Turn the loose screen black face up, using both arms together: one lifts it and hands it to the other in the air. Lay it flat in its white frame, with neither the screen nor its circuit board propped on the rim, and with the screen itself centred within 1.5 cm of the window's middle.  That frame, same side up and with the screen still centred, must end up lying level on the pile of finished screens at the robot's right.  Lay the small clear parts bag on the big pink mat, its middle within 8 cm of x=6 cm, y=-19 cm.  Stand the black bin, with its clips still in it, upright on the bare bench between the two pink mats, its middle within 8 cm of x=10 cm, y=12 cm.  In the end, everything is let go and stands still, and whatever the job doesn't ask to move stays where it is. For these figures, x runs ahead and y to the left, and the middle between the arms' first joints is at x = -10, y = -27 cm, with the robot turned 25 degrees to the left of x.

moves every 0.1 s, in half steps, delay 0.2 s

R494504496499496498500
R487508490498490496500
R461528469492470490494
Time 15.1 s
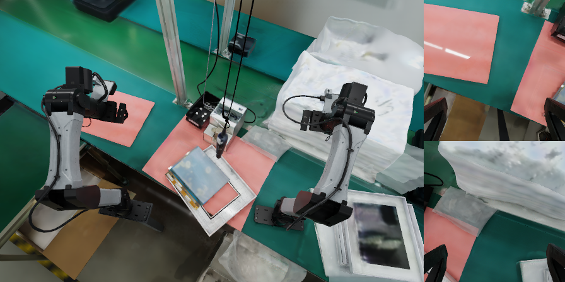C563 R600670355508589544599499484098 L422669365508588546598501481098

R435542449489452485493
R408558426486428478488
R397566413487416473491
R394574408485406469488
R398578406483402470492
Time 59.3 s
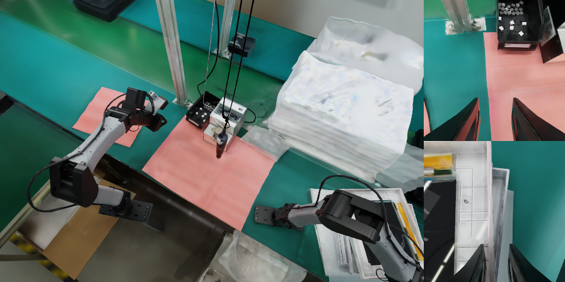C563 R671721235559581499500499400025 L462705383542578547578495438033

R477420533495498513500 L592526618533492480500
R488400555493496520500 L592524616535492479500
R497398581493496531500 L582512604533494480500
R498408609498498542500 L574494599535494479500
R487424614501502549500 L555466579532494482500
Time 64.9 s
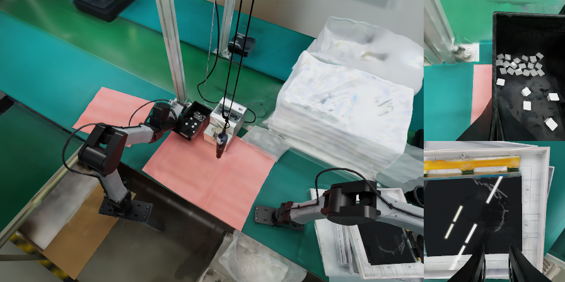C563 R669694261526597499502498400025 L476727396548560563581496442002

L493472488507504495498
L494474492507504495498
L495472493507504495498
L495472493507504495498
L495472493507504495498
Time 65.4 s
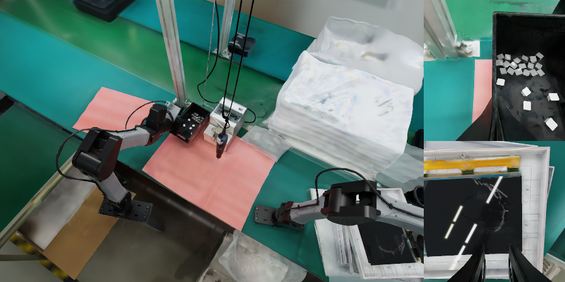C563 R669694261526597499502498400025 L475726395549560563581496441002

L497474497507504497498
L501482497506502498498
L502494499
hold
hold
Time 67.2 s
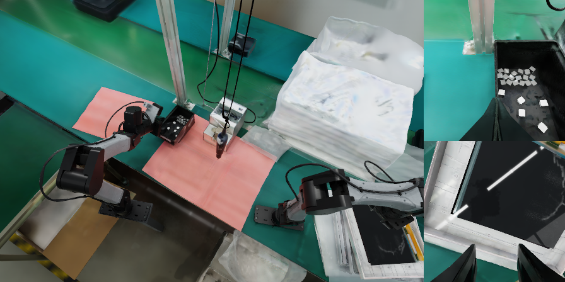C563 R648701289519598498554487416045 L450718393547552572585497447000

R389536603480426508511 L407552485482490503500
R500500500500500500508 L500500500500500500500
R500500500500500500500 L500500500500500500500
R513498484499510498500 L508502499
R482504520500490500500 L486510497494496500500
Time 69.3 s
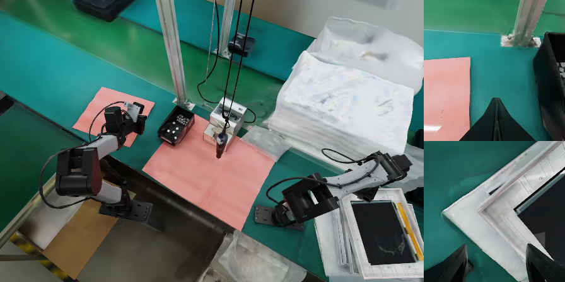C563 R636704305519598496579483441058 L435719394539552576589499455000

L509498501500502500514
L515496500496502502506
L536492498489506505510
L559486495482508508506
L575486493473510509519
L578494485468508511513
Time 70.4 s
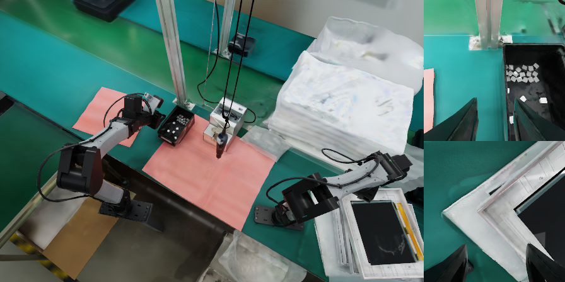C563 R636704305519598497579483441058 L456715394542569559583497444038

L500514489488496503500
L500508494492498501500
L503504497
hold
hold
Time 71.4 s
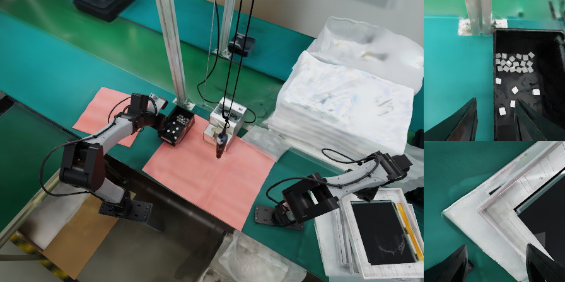C563 R636704305519598497579483441058 L456718392539575553584495446038

L500504500
L501510502502498499500
L502528504
L502546506504496500500
L505558507
L506564510504498500500
L510548520506498500500
L513538525508498499500
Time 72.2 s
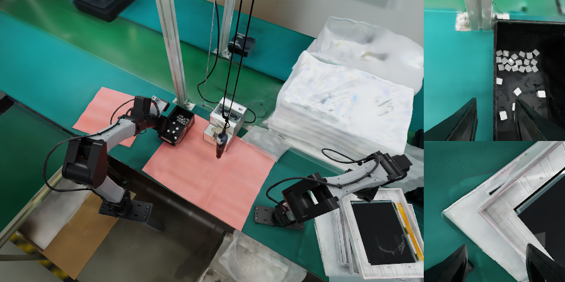C563 R636704305519598497579483441058 L458725393538576553585495447038

L510524520506498500500
L505516513506498500500
L501506508
L500502506
L499504503
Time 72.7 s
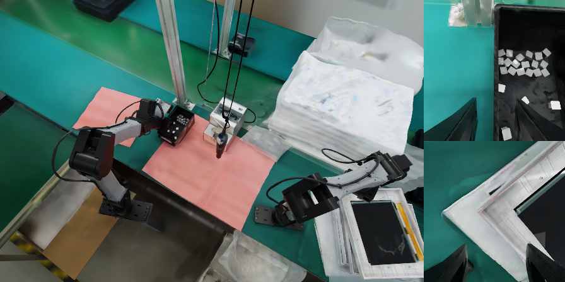C563 R636704305519598496579483441058 L459730396538575555585496448038

L499506498
L499506498502500499461
L499506498502500499461
L498508496500500500483
L498510494
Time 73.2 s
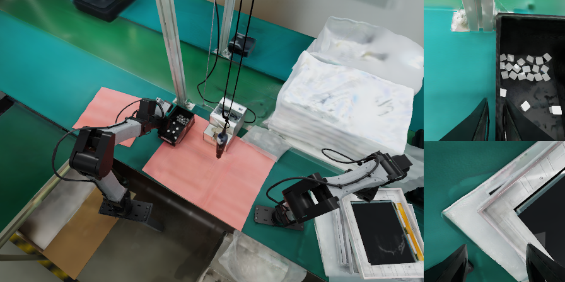C563 R636704305519598496579483441058 L460729397538573556585497448002

L498510494
L497510493
L495504493
L494500492
L492486490
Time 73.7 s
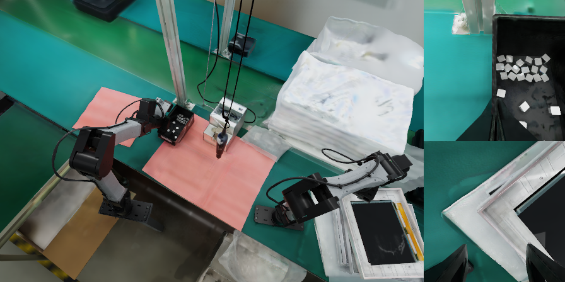C563 R636704305519598496579483441058 L460729397538572557585496448002

L487470490
L487466490
L491462493
L495462498
L497462503
L498464505
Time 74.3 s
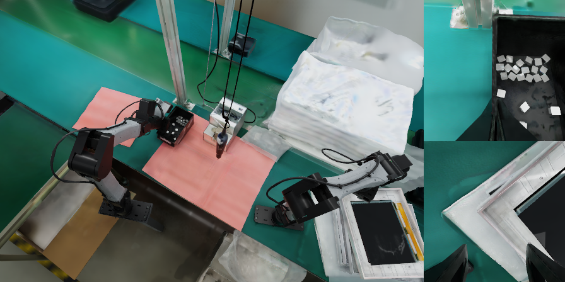C563 R636704305519598496579483441058 L459729395537575555585496448002

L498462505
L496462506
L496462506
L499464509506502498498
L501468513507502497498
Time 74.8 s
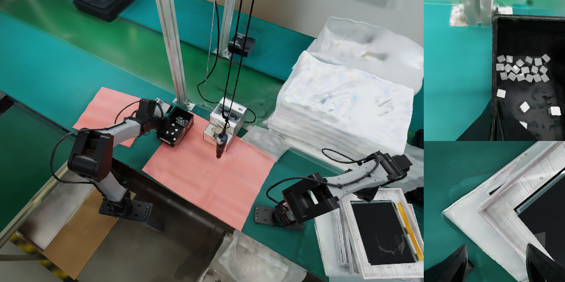C563 R636704305519598496579483441058 L459728394537577553585495448002

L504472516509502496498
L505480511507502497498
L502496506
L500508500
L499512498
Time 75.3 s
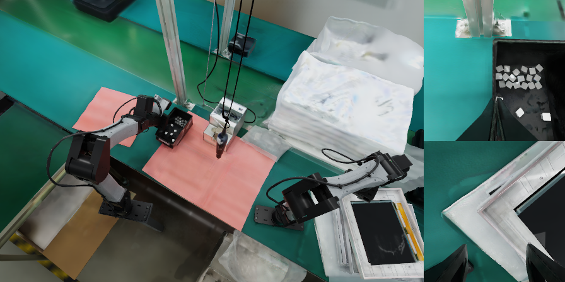C563 R636704305519598496579483441058 L459723396538573556585496447002

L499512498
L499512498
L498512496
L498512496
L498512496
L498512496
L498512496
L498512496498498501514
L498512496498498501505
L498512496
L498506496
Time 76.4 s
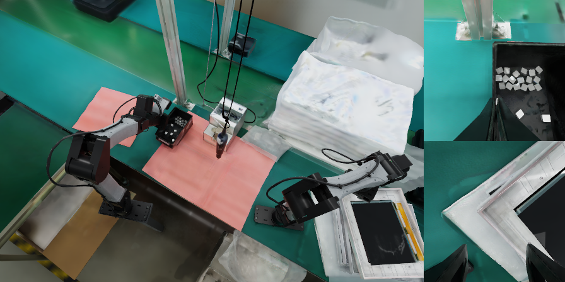C563 R636704305519598496579483441058 L459724396539573556584497446010

hold
hold
hold
L499500498499500498514
L499500498499500498514
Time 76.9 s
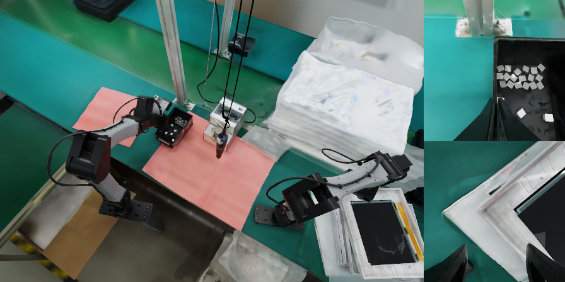C563 R636704305519598496579483441058 L459725396538573556585497447005

L501498497499500498508
hold
L502496499
L502496499
L499502498
L499508498
L498520494
L497528493
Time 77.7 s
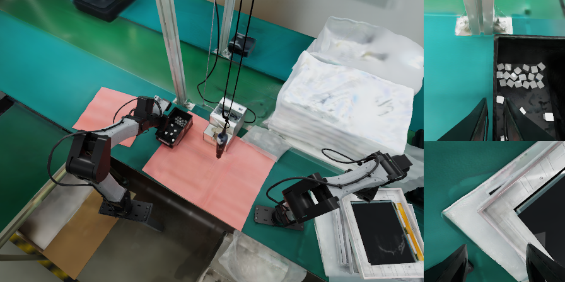C563 R636704305519598496579483441058 L459726395538574556585496447018

L495528493500502500500
L497524497
L497514503
L498508505
L498506505
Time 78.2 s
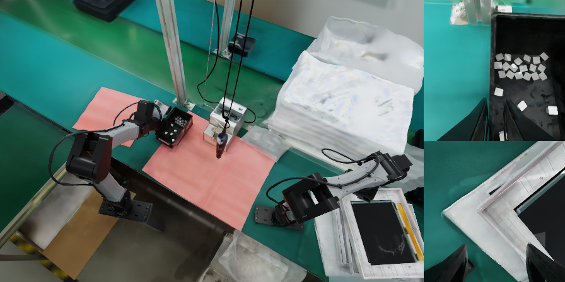C563 R636704305519598496579483441058 L458730393538574555585496447018

L497506503
L497506503
L497508503
L499506503500502500481
L501504502501502502481
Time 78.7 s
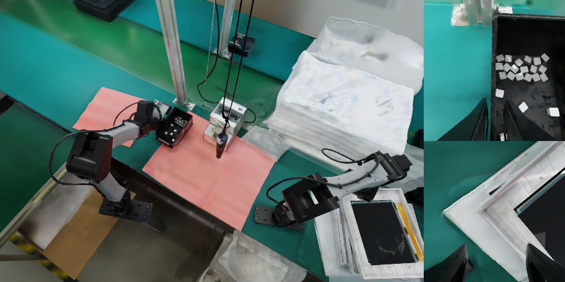C563 R636704305519598496579483441058 L458730394538574555585496447018

L500500500503502501495
hold
hold
hold
L496500502
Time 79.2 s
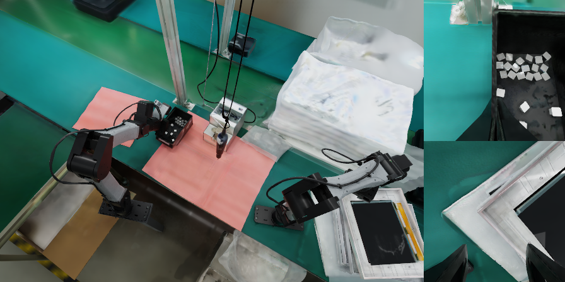C563 R636704305519598496579483441058 L458730394539574555584496446002

L494500500
L482502503498496501498
L467500505
L449500508499494503498
L438502508499494503498
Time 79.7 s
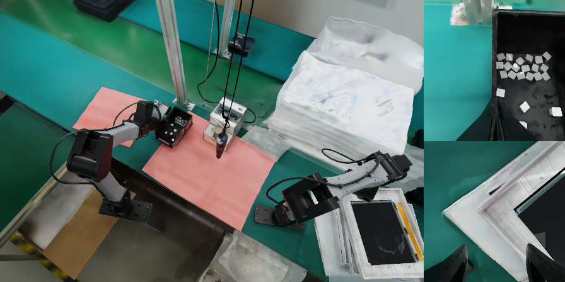C563 R636704305519598496579483441058 L456730395539573556584496447002

L436502507498494501498
L437502505
R492502508498494501500 L439502504496496502498
R486504514498490501500 L441502503
R461512542494472502505 L450502504496498502498
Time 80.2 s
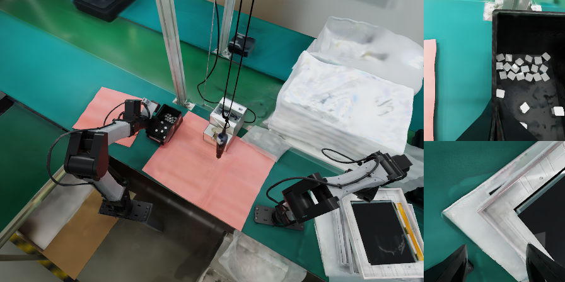C563 R636704305519598496579483441058 L443730398535573559588496452002

R439518567490454502505 L455502506
R418522584487440501508 L466500508
R414518586488438498506 L469500509498498501498
R414518584488440496508 L479502507
R416520585488440496505 L486502504
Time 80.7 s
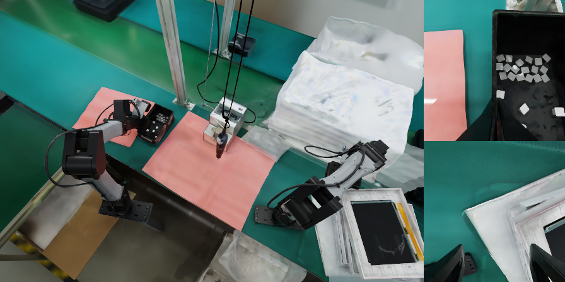C563 R621710320516599497596484476069 L434731398534573560588496453002

R418522584489442494508 L493502503
R419526586487442495505 L494502502
R419530586489442494508 L494502502496498502514
R420528588491442493505 L494502502496498502507
R421522591494442492508 L494500502496498502525
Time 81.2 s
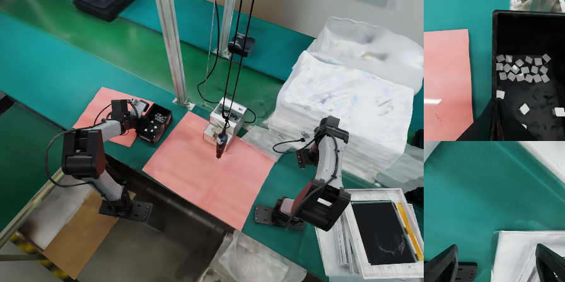C563 R603715335517598496597484519079 L433731398534573560588497453005

R419518597496442491505 L497494503498500501518
R419514603498440490508 L495482493498500501511
R418514604498438490505 L492470486
R417516602500436489508 L487448475
R418518599501436491505 L484420468
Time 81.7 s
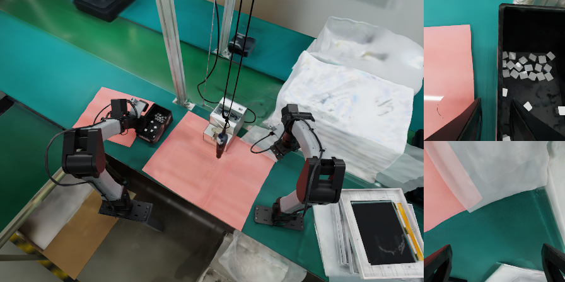C563 R585722351521598497580484557091 L432732398533575557589495454029

R431514583501444491505 L484388466508502499500
R447510570501454491500 L486374462506502500500
R470502543501470493500 L491376458503504497500
R487496525502482495500 L493386451498506496500
R496492512502490495500 L498420453496506495500
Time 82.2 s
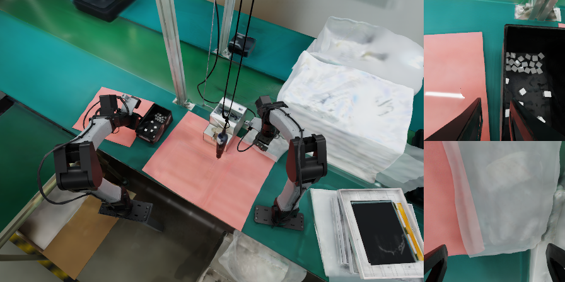C563 R572726365524597503557483580098 L426714393530574560590499456029

R498492510502492495500 L505448459494506496500
R498492510501494497500 L513476469496506495500
R496492510501494497500 L514486477498506494500
R497494508 L512482486502504495500
L510480492505504496500
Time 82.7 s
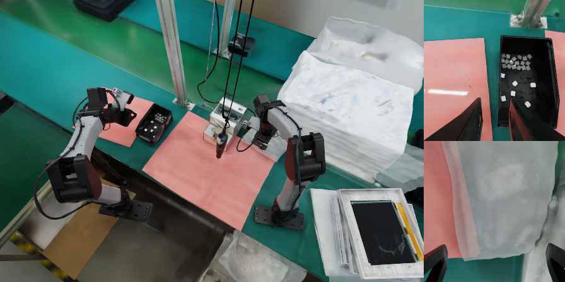C563 R572726367525597505555482582098 L424705388531576557589497455029

R498502496 L510478494505504496500
R500502496 L509476496507502497500
R500500496 L507478497507502497500
L506484500506502498500
L504494500
